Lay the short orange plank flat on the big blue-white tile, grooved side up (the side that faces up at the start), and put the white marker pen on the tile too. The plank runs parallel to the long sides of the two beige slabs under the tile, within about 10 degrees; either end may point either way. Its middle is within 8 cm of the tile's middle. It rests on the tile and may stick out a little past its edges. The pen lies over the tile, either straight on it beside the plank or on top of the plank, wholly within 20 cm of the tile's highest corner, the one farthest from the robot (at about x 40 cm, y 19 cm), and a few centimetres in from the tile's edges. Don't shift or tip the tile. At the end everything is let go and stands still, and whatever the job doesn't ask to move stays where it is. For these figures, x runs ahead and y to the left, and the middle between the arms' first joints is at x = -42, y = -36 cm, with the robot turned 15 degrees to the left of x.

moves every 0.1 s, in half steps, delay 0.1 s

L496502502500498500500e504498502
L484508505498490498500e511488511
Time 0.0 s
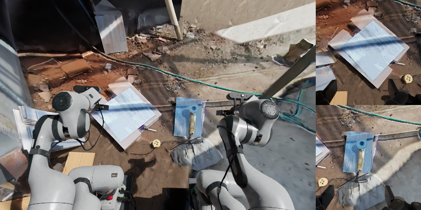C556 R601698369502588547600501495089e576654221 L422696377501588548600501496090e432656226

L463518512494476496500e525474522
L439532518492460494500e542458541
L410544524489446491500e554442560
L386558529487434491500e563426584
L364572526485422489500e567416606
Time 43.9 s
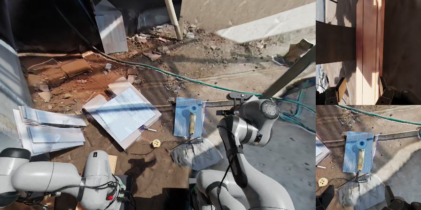C556 R601698369502588547600501495089e576654221 L375830296578562492438578500063e359675285

L608460505511494455500
L606462505511494455500
L606464507511494455500
L606464507511494455500
L606466507511492457500
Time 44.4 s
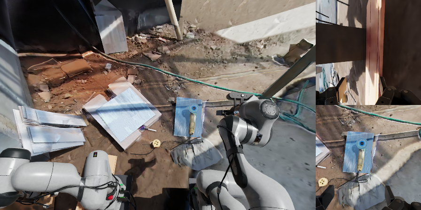C556 R601698369502588547600501495089e576654221 L377825296584553492447584499063e358676285

L606466507511492457500
L604468507511492457500
L604468507511492457500
L602470506511492457500
L600472506511494457500
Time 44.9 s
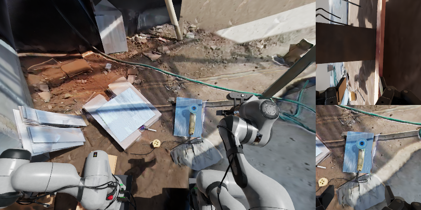C556 R601698369502588547600501495089e576654221 L378820296589544492456590498063e357678285

L600474508511494457500
L598476508511492459500
L594478508511492459500
L592480508510492461500
L590484510510492461500
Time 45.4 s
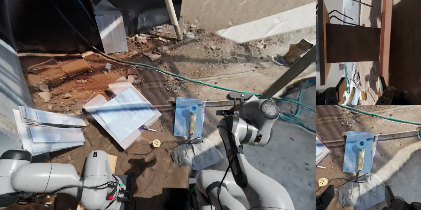C556 R601698369502588547600501495089e576654221 L380814296594532492467594497063e356681284

L586486509510492463500
L582490509510492465500
L573498511512492471500
L575500511514492473500e489542487
L573502511514492473500
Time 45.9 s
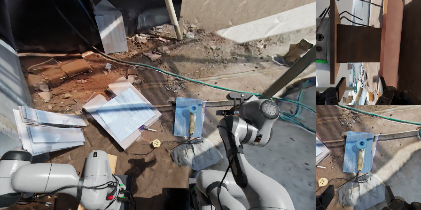C556 R601698369502588547600501495089e576654221 L382810295597523492476597496063e355683284

L565510512513492479500
L559516514513490483500
L555516515515492487500
L541512519515492491500
L527502520514492495500
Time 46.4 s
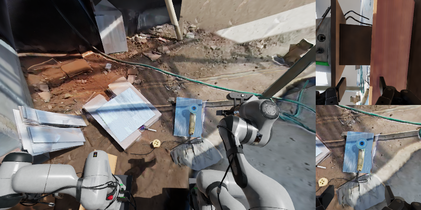C556 R601698369502588547600501495089e576654221 L389812294599515492485599495062e354688284

L500500500500500500500
L500500500
hold
L502494506
L503492508506500498500
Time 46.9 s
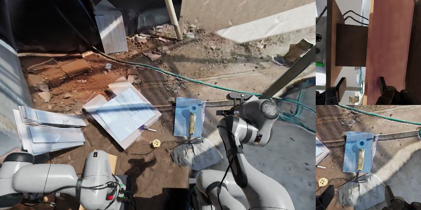C556 R601698369502588547600501495089e576654221 L391814294599515491484599493062e353690285

L503492508506498496500
L503492508506498496500
L503492508506498496500
L503492508506498496500
L503492508506498496500
L503492508506498496500
L503492508506498496500
L503492508506498498500
L501494508
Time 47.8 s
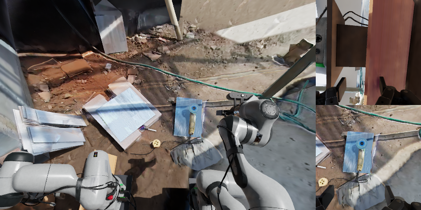C556 R601698369502588547600501495089e576654221 L391814294599514491485599494062e353690285

L501496508
L501496508
L501496508
L501496508
L501496508
L501496508
L501496508
L502496506
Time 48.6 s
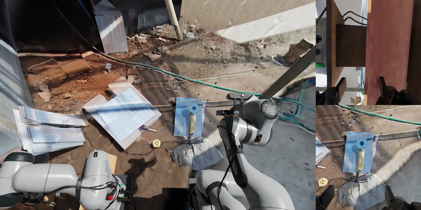C556 R601698369502588547600501495089e576654221 L391814294599514491485599495062e353690285

L502496504
L500496502
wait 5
L500498500501500508500
L502500500501500514500
L502504500504500526490
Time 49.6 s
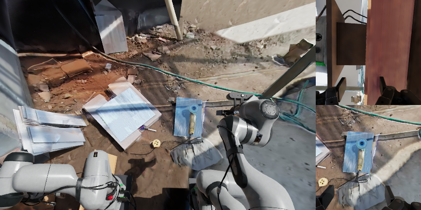C556 R601698369502588547600501495089e576654221 L391814295599515492485599496062e354689285

L502508498506500536490
L502506496505500544484
L504502494507500549492
L504500492507502551486
L502498492507504551492
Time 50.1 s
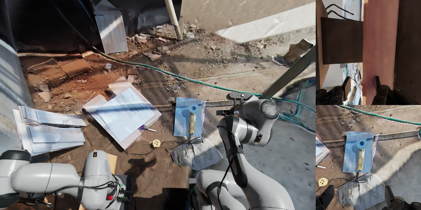C556 R601698369502588547600501495089e576654221 L391817296593536495464593498047e358677284

L501500492507504551486
L499500492507506551493
L497500490505506548488
L495500490505506544494
L493498488504508536492
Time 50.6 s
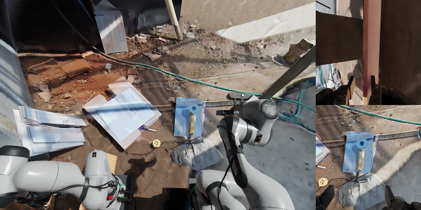C556 R601698369502588547600501495089e576654221 L391818297579561499439579500030e366662283

L493498488502508530500
L485502489501508520482
L479506489501508514483
L477506489499508508484
L477508491499508508490
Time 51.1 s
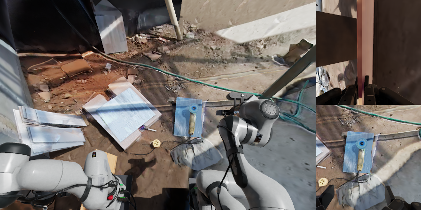C556 R601698369502588547600501495089e576654221 L391819297570571500429570501010e371656283

L483506489500506504491
L485504489500506502491
L489504489498506502492
L491502489498506502492
L491502489498506502492
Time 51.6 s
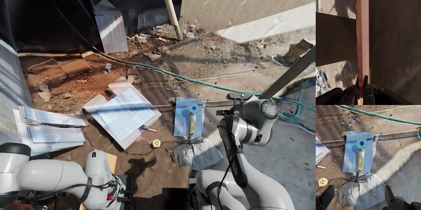C556 R601698369502588547600501495089e576654221 L390819298569573500427569502008e371656283

L491502489498506502492
L491502489498506502492
L491502489498506502492
L491502489
L490502493
L490502495
L492502498
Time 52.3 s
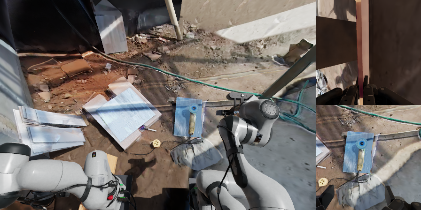C556 R601698369502588547600501495089e576654221 L390819296568573498427568504008e371656282

L492502498
L492502498
L492502498
L492502498
L492502498
L492502499
L492502499
L494500500
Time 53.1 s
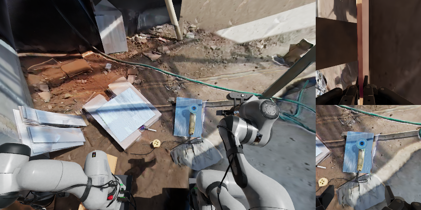C556 R601698369502588547600501495089e576654221 L389820296568573497427568504008e371656282

hold
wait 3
L496496502
L492490501
L482480503
L476470502
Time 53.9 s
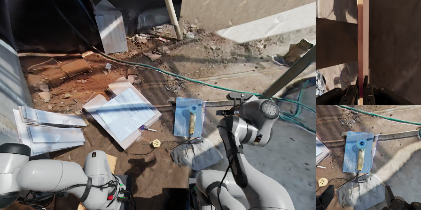C556 R601698369502588547600501495089e576654221 L388819296568573497427568503008e371655282

L466454506
L459442509
L449426521502502502492
L442414532504504504492
L439406544504504506492
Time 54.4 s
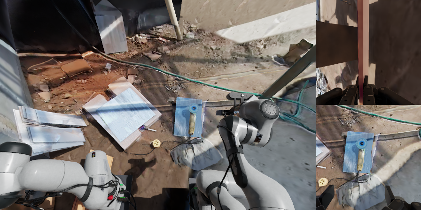C556 R601698369502588547600501495089e576654221 L380813296568573495427568504008e374652283

L439402552506504506492
L449412551506504506492
L457424547506502504492
L476450539506500502492
L492472530506500500492
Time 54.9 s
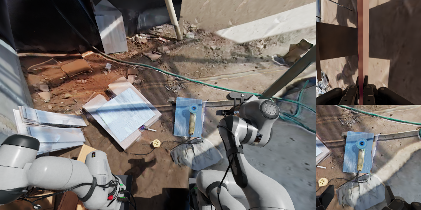C556 R601698369502588547600501495089e576654221 L368798301564576492424565506008e383644286

L502486526506498498492
L508492525508498499492
L508492525508498499492
L508492525508498499492
L508492525508498499492
L508492525508498499492
L507494520506500498492
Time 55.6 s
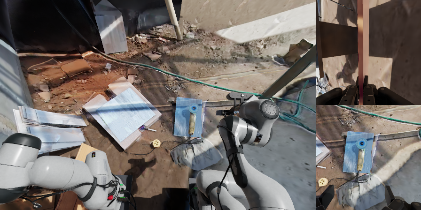C556 R601698369502588547600501495089e576654221 L367796303564577493424564506008e384643286

L505494512
L504494504
L502494500
L500494498
L500496496
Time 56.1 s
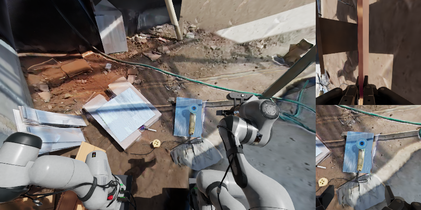C556 R601698369502588547600501495089e576654221 L368796305564576494424565507008e385643287

L500498496
hold
hold
hold
hold
hold
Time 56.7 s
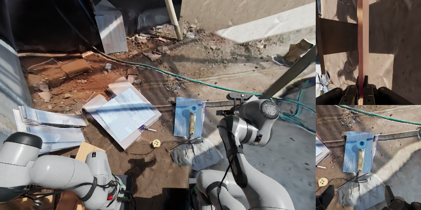C556 R601698369502588547600501495089e576654221 L367796305564576494424565507008e385643287

hold
hold
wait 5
L491486515
L480472533
L470454560500502500492
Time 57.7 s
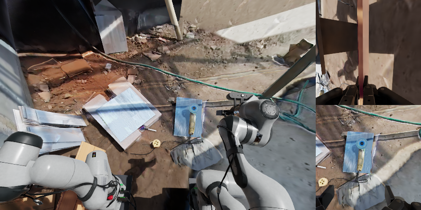C556 R601698369502588547600501495089e576654221 L368795305564576495424565507008e386642288

L461438582
L468442596498502498492
L480450599
L490462598496496496492
L495478572496496496492
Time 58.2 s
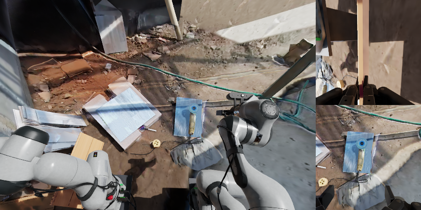C556 R601698369502588547600501495089e576654221 L364786320564577494424564510008e389640292

L498482570496494494492
L499484574496492494492
L502482588496490494492
L499486574496492494492
L503488578496490494492
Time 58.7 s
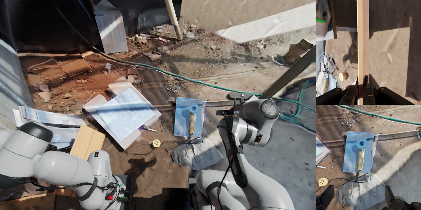C556 R601698369502588547600501495089e576654221 L366781334565576495425566509008e390640296

L507490585497486492492
L510490593497484492492
L505494576497488492492
L509496581497486490492
L513498587499482490492
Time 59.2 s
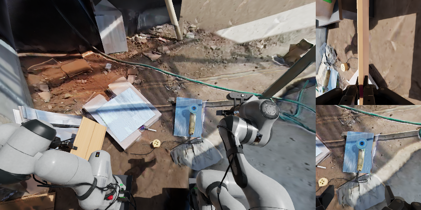C556 R601698369502588547600501495089e576654221 L369778347567575498425567505008e391640299

L518498597499478488492
L511502579499482490492
L513504583499480490492
L516506589499478490492
L522506600499474490492
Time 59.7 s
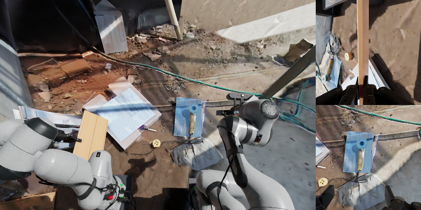C556 R601698369502588547600501495089e576654221 L375775360570572504428570498008e390640301

L513508583499478492492
L517508585499478492492
L518508589499474492492
L524508600499472492492
L519510581499476492492
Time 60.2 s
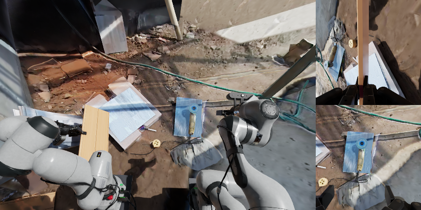C556 R601698369502588547600501495089e576654221 L381774374571569513432572490008e390641303

L525512582499478492492
L529514584501474492492
L536514594501472490492
L529514576499478492492
L533516576499478492492
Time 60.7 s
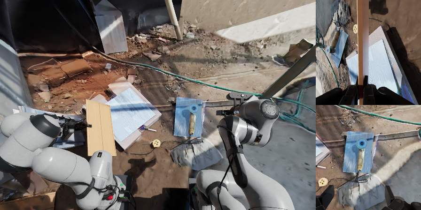C556 R601698369502588547600501495089e576654221 L387774387571567523435574483008e390642306

L535518582501476492492
L540520591503472490492
L533520574501478490492
L538524572503478490492
L539526579503476490492
